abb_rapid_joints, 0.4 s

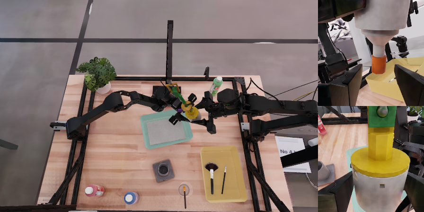R joints -9 57 44 -19 -7 -3, 31 -130 236, 2 85 -53, 100 -3 -1, 58. L joints 21 155 100 79 64 -6, 48 -143 161, -71 -68 20, -70 65 -29, 42. Camera -296 12 1025, 43 2 -90, 1 -100 -1
T_ROB_R: MoveAbsJ [-8.5,57.1,43.8,-19.1,-6.8,-3.3], vmax, fine, tool0;
T_ROB_R: g_MoveTo 57.8;
T_ROB_L: MoveAbsJ [20.8,154.8,100.3,78.5,63.6,-5.7], vmax, fine, tool0;
T_ROB_L: g_MoveTo 41.7;

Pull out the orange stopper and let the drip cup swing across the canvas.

T_ROB_R: g_MoveTo 45.4;
T_ROB_L: MoveAbsJ [20.0,155.0,101.5,77.1,63.2,-5.2], vmax, fine, tool0;
T_ROB_L: g_MoveTo 42.3;
